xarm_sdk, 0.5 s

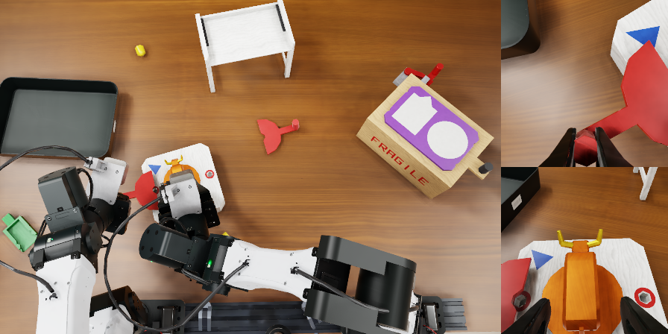R 243 152 95, 84 24 -49, 27 -96 -1, 48. L 229 289 87, 54 -2 -84, -23 -97 -12, 15. Camera 29 22 903, 30 0 -95, -1 -100 0
right.set_servo_cartesian([243.2, 152.3, 94.9, -178.5, -60.7, 14.2])
right.set_gripper_position(426)
left.set_servo_cartesian([229.4, 288.9, 86.5, -171.6, -31.4, -17.8])
left.set_gripper_position(130)

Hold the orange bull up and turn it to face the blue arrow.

right.set_servo_cartesian([268.8, 160.7, 80.3, -179.9, -60.2, 17.3])
right.set_gripper_position(424)
left.set_servo_cartesian([229.4, 289.2, 86.5, -171.6, -31.4, -17.8])
left.set_gripper_position(0)
